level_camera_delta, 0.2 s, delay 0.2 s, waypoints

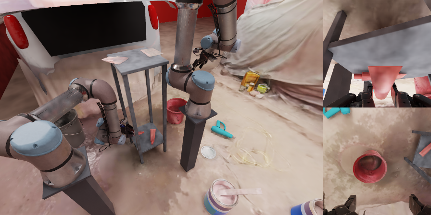R 273 508 1094, -32 92 24, -76 -10 -64, 88. L -237 949 802, 79 59 16, -19 -1 98, 34. Camera 1213, -1 64 77, 100 2 0

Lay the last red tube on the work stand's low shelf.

R500500500500500500500 L538566514499501501466
